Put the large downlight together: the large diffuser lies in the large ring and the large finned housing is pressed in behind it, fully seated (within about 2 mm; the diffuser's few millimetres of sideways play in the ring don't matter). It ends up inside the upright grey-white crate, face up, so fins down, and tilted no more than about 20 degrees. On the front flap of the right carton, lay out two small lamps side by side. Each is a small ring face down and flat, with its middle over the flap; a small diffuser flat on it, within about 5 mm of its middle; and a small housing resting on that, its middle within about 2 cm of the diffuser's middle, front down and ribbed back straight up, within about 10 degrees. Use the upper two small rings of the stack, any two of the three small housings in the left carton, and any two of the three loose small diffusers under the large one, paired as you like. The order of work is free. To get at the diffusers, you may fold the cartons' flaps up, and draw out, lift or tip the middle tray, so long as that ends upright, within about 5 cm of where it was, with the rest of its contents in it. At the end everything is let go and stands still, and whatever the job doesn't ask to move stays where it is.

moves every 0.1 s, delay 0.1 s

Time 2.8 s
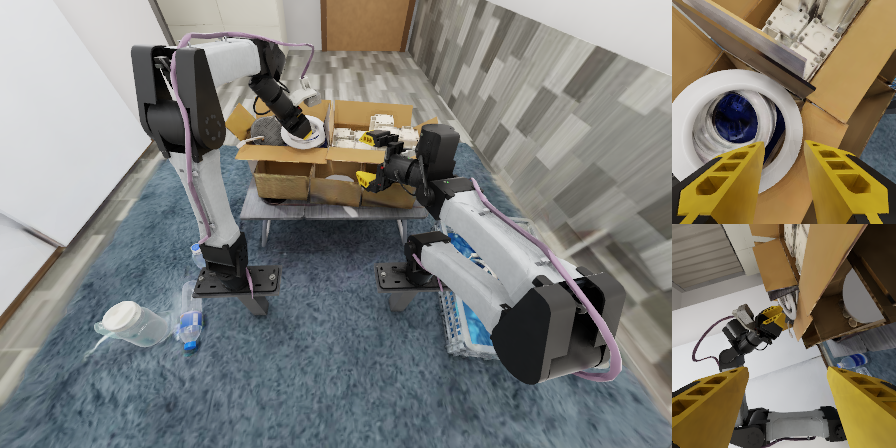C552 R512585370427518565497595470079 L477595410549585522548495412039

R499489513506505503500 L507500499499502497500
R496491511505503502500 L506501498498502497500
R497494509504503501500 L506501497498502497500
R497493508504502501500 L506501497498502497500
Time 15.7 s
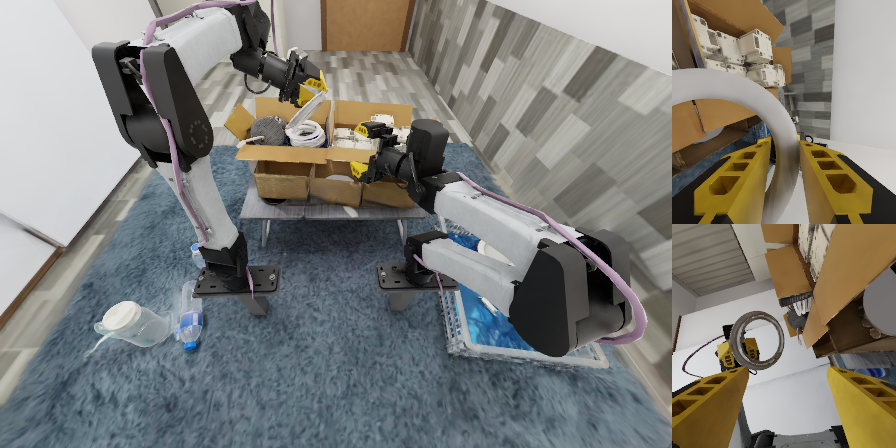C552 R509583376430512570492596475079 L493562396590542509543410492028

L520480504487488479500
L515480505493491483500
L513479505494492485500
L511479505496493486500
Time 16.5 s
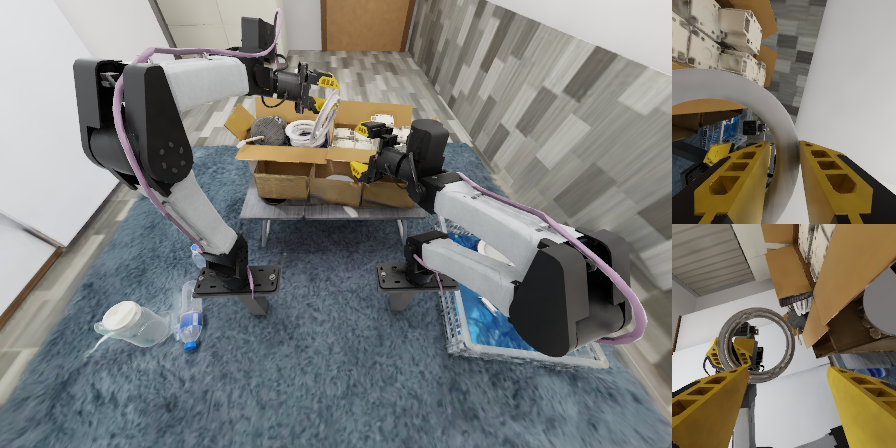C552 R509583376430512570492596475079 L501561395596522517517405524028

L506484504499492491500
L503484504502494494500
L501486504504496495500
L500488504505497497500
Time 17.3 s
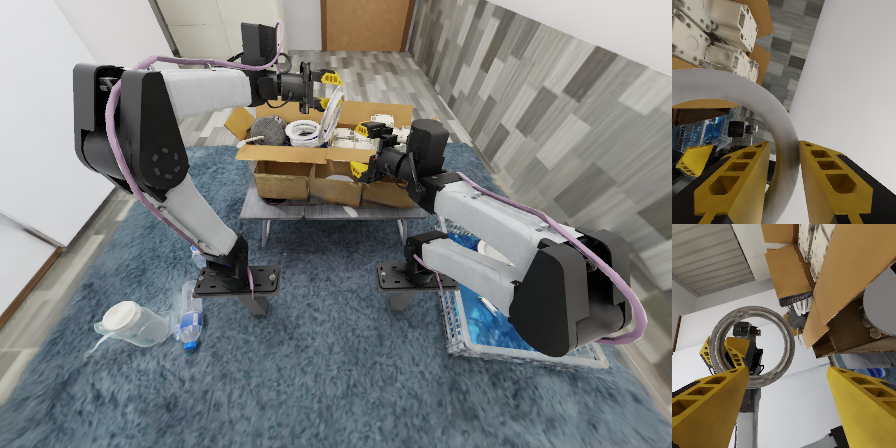C552 R509583376430512570492596475079 L503559395596516521509405531028

L500492502505498499500
L500493501505498499500
L500493501505498499500
L500493501505498499500
L500493501505498499500
L500492501505498499500
L500493501505499499500
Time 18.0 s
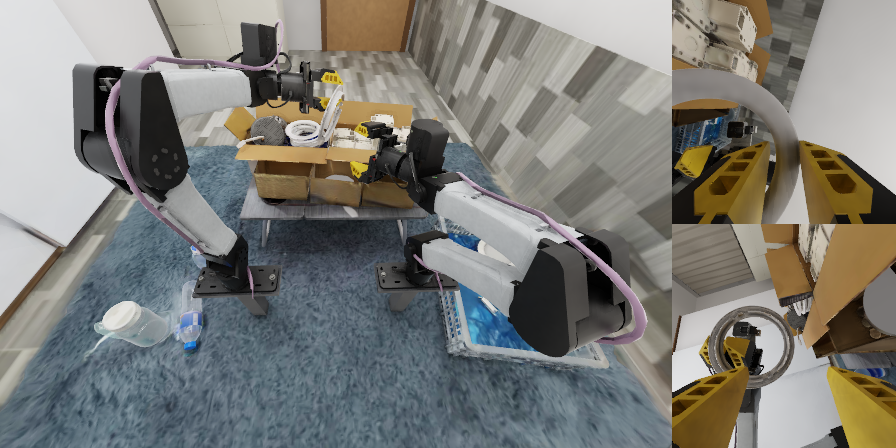C552 R509583376430512570492596475079 L503559395596516522508405531028

L500495501503499499500
L500497501
L500498501
L500498501
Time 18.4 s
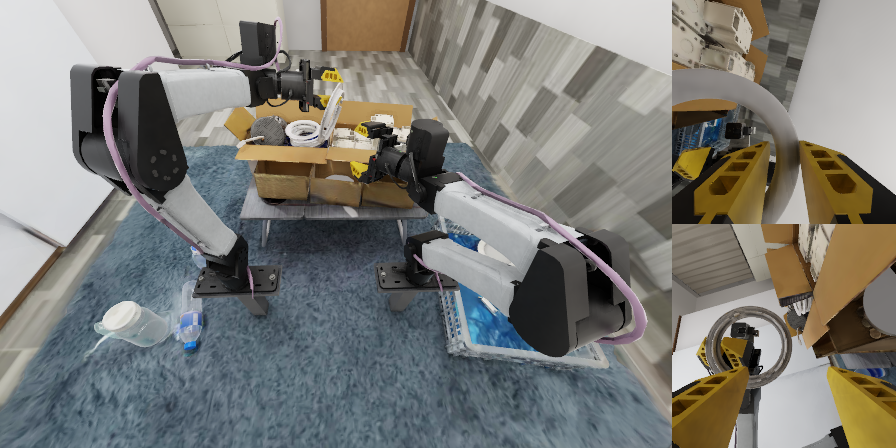C552 R509583376430512570492596475079 L503558395596515523508405529028

L500498501
L500498501
hold
hold
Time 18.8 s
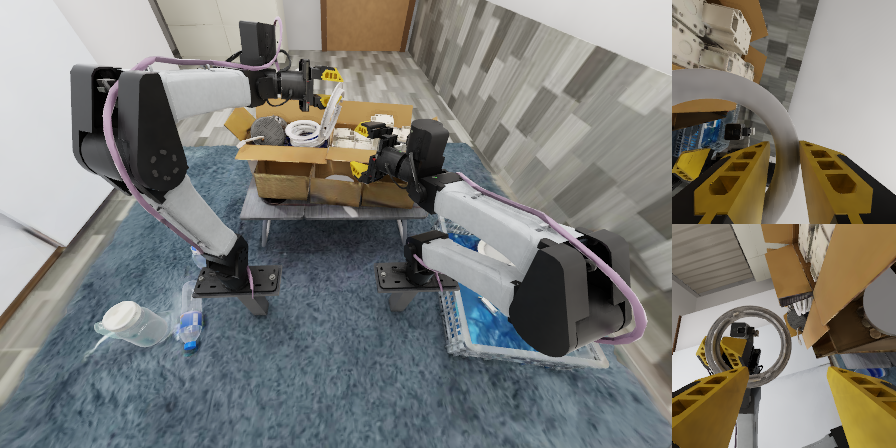C552 R509583376430512570492596475079 L503557395596514524507404528028

hold
hold
hold
R494501503501500503500
R489501506502501506500
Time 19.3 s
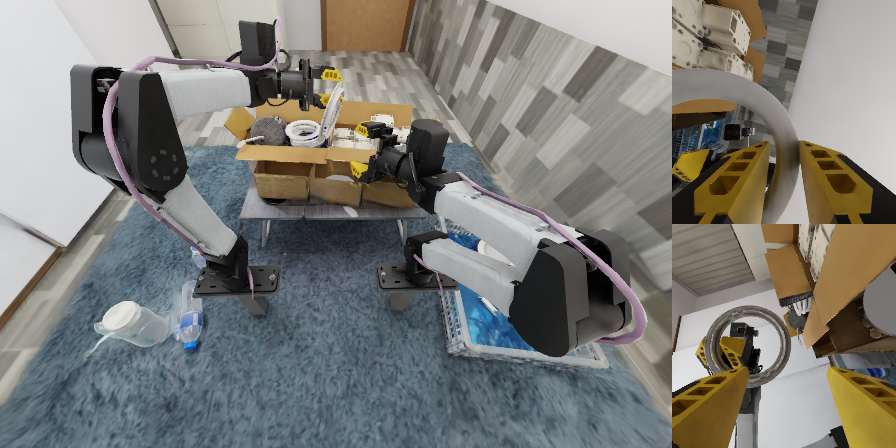C552 R509583376430512570492597475079 L503557396596514524507404528028

R479503512503502512500
R475507517503505517500
R484505514503505515500
R488495515505507517500
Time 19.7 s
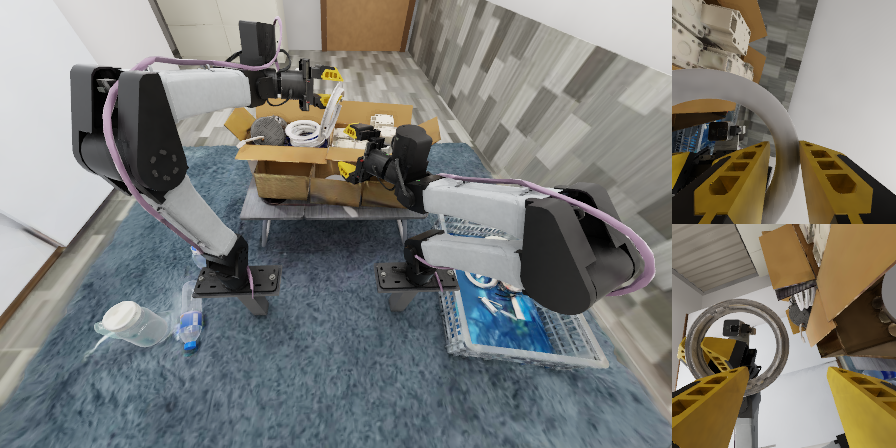C552 R501587379427508568486596474079 L503557396596514524507404528028

R491483514509507518500
R490484512508506516500
R492489510505505512500
R496486508505504510500
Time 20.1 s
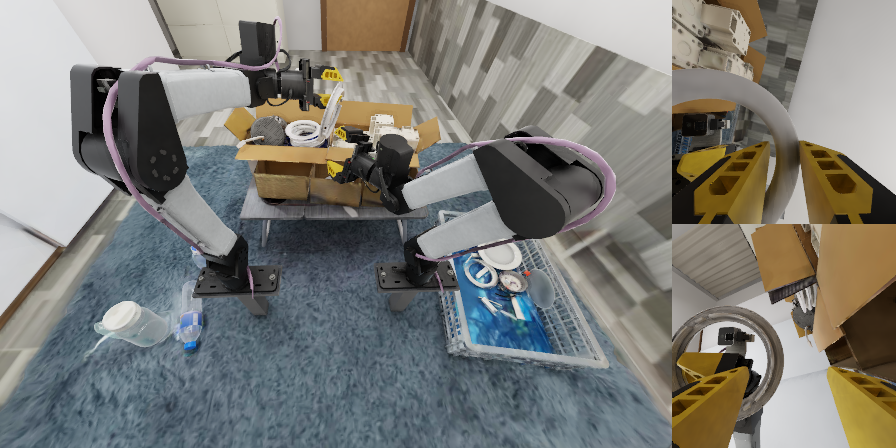C552 R495588384430498571474594478079 L503557396596514524507404528028

R497490508504504508500
R496493509502503505500
R495494508501502504500
R497494507501501503500
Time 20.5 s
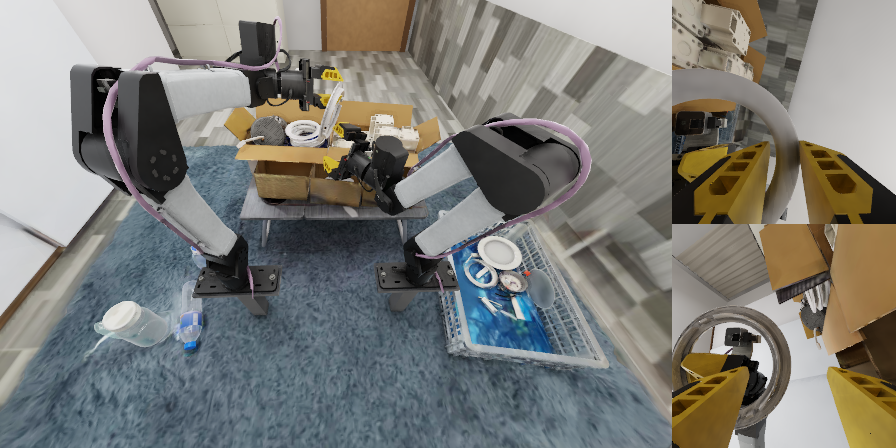C552 R493586386432491573469593482079 L503557396596514524507404528028

R496498507
R496502506
R496503506
R497503505
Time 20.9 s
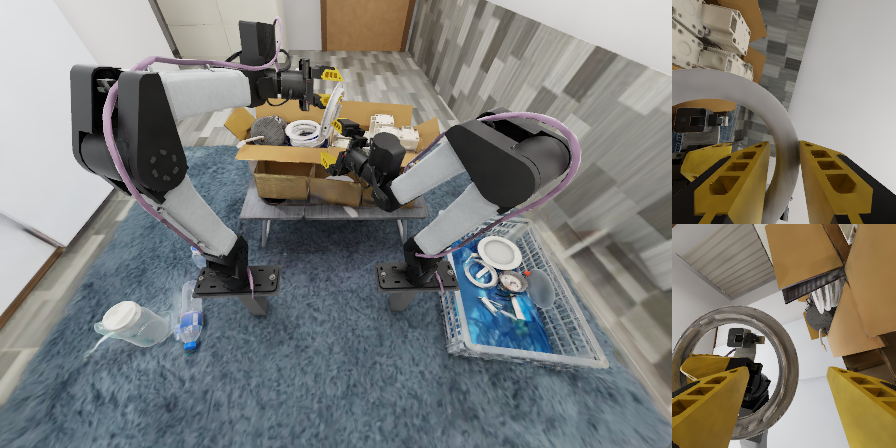C552 R492584388432489573468593484079 L503557396596514524507404528028

R498502503498501501494
R499502502498501501494
R500503501498500501488
R501504501498500501488
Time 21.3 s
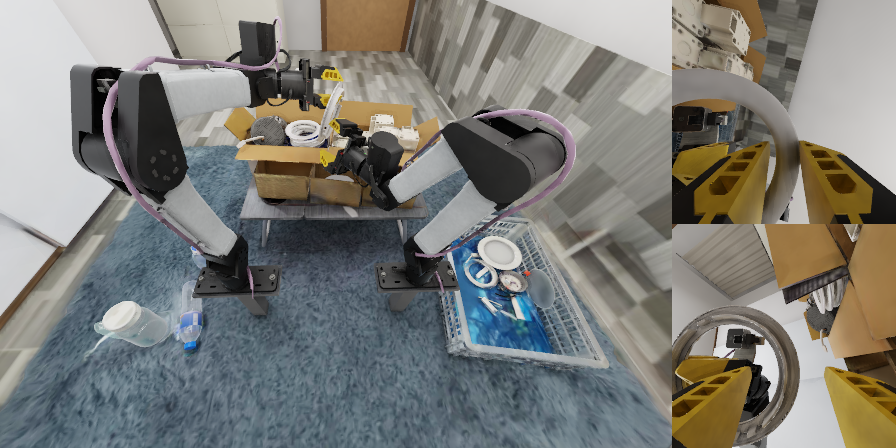C552 R491584389432489573467593484072 L503557396596514524507404528028

R501504501498500501488
R501504501498500501488
R500504501498500501488
R500505501498500500488
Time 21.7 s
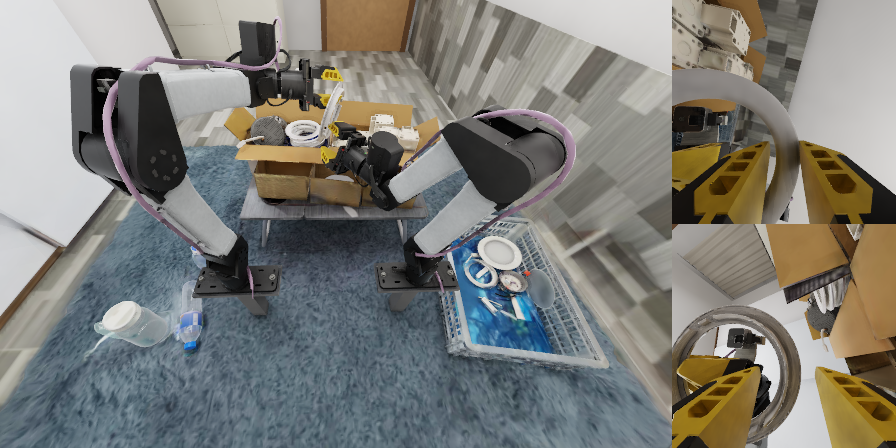C552 R491584389432488573467593484053 L503557396596514524507404528028

R501505501498500500488
R501504501498500500488
R501504501498500500488
R500504500498500500488
